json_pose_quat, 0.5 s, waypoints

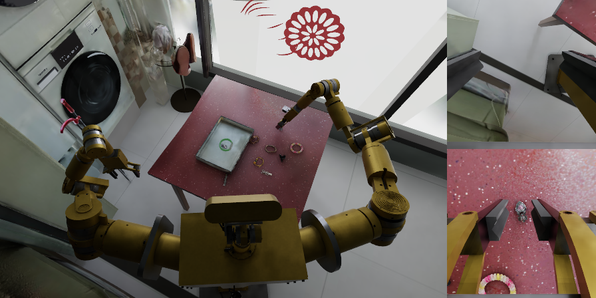R 643 -299 42, 21 20 -96, 71 -70 0, 31. L 346 485 91, -2 -1 -100, 1 -100 1, 91. Camera -160 41 1217, 49 -1 -87, -4 -100 -1
{"right": {"position": [0.643, -0.299, 0.042], "rotation": [0.055, -0.913, -0.381, -0.137], "gripper": 0.031}, "left": {"position": [0.346, 0.485, 0.091], "rotation": [0.003, 1.000, 0.007, -0.010], "gripper": 0.091}}

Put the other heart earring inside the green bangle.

{"right": {"position": [0.643, -0.300, 0.017], "rotation": [0.055, -0.914, -0.379, -0.134]}, "left": {"rotation": [0.004, 1.000, 0.007, -0.010]}}
